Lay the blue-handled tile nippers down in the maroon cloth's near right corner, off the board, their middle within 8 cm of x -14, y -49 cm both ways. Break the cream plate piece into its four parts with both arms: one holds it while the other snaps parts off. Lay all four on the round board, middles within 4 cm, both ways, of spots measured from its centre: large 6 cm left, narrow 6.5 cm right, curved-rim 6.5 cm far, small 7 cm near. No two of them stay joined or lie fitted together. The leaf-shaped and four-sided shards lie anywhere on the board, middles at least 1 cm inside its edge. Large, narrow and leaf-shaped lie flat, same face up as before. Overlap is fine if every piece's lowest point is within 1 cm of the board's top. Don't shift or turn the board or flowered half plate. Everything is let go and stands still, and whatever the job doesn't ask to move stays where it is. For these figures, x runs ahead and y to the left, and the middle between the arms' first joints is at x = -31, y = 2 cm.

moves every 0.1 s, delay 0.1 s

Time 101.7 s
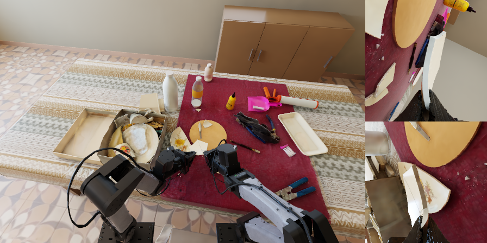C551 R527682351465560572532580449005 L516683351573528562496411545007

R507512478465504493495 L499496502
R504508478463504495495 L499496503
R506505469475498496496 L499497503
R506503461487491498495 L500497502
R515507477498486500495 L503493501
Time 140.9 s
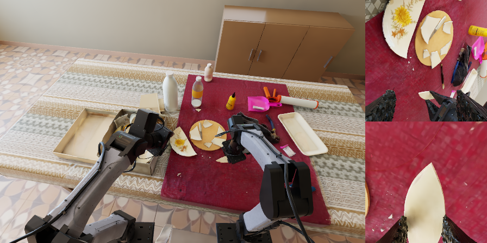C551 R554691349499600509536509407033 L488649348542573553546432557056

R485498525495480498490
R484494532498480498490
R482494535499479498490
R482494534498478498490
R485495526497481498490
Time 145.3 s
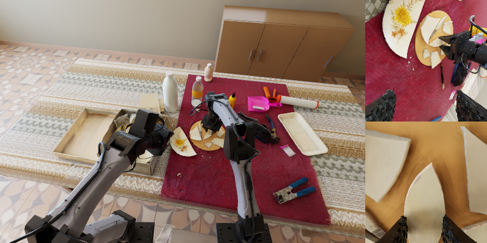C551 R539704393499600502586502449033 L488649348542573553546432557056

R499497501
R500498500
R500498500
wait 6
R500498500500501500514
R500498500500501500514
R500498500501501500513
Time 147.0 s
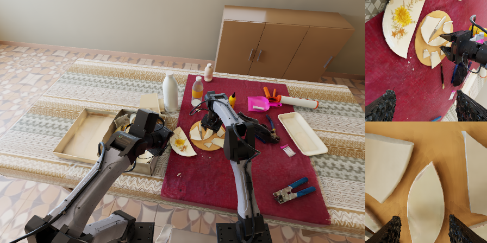C551 R539703394499600504586503449046 L488649348542573553546432557056

R501452495504500501500
R501448491
R501445490503500501500
R502444486502500500500
R502443488506501501500
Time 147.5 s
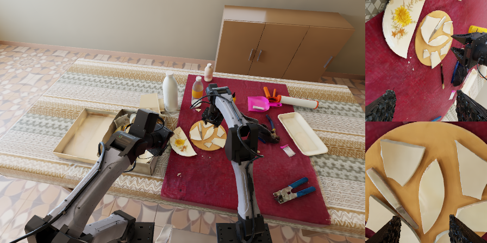C551 R539688396498599511586508449046 L488649348542573553546432557056

R502442491511501502500
R503442487512501503500
R503445485511501502500
R501460489509500502500
R501476493506500501500
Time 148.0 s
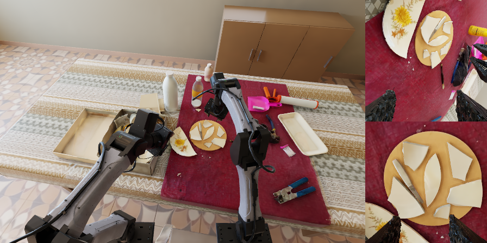C551 R539666392495597525586517451046 L488649348542573553546432557056

R501491495
R500497498
R500501500500501500500
R500504500
R500506501499501500500
R500509501
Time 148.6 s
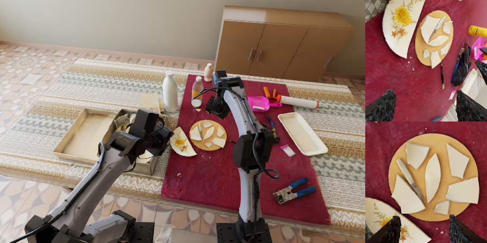C551 R540665391495597526586517451046 L488649348542573553546432557056

R500511501498501500500
R500512501
R500512501
R500511501
R500511501
R499510501
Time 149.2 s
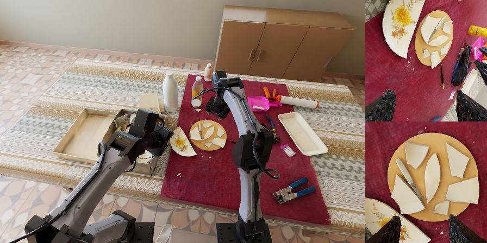C551 R540666391496597525586517451046 L488649348542573553546432557056

R499510501
R499509501
R500507502
R500505501
R500504501
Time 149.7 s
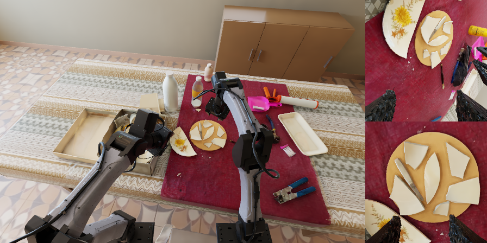C551 R540667392496597525585517451046 L488649348542573553546432557056

R500504500
R500504500
R500502500
hold
hold
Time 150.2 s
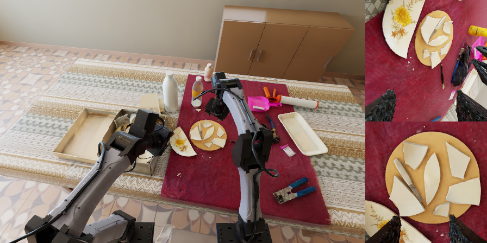C551 R540668392496597524585516450046 L488649348542573553546432557056

hold
hold
hold
hold
hold
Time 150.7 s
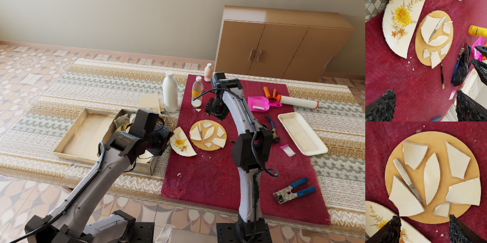C551 R540669392496597524585516450046 L488649348542573553546432557056

hold
hold
hold
hold
hold
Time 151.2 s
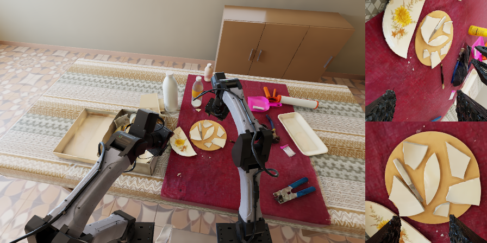C551 R540669392496597524585516450046 L488649348542573553546432557056

hold
hold
hold
hold
hold
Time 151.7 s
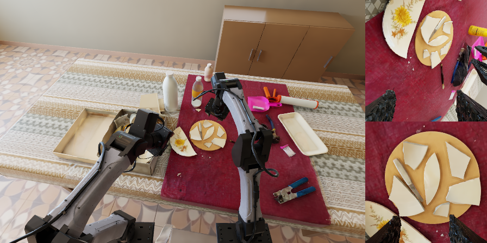C551 R540669392496597524585516450046 L488649348542573553546432557056

done
